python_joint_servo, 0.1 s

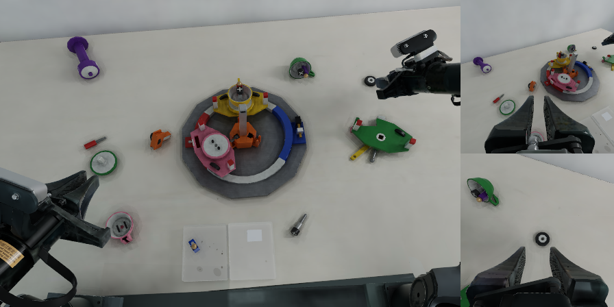R joints -19 117 -68 62 30 -95, 473 -358 66, 60 28 -74, 43 -90 1, 35. L joints -14 26 -21 -6 30 8, 185 225 242, 82 -33 -47, -40 -92 -4, 17. Camera 2 0 695, 43 2 -90, -4 -100 -4
right.servo_j([-0.333, 2.043, -1.193, 1.080, 0.519, -1.664])
right.gripper.move(0.035)
left.servo_j([-0.247, 0.462, -0.374, -0.101, 0.526, 0.133])
left.gripper.move(0.017)

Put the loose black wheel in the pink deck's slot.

right.servo_j([-0.337, 2.082, -1.216, 1.121, 0.515, -1.699])
right.gripper.move(0.036)
left.servo_j([-0.210, 0.380, -0.332, -0.088, 0.531, 0.105])
left.gripper.move(0.016)
